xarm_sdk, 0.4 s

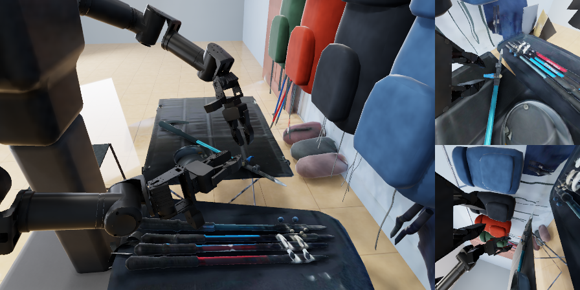R 477 -76 190, 80 61 2, -59 78 -24, 39. L 557 152 90, 30 -40 -87, -63 60 -49, 34. Camera 384 -659 627, 7 83 -56, 100 -8 0
right.set_servo_cartesian([477.0, -75.6, 190.1, -85.8, 76.3, -48.6])
right.set_gripper_position(349)
left.set_servo_cartesian([556.9, 151.7, 89.6, -150.5, -4.1, -135.8])
left.set_gripper_position(302)

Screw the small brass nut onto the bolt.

right.set_servo_cartesian([477.0, -75.6, 190.1, -85.7, 76.4, -48.5])
right.set_gripper_position(358)
left.set_servo_cartesian([554.9, 153.6, 114.5, -150.1, -4.1, -136.1])
left.set_gripper_position(303)
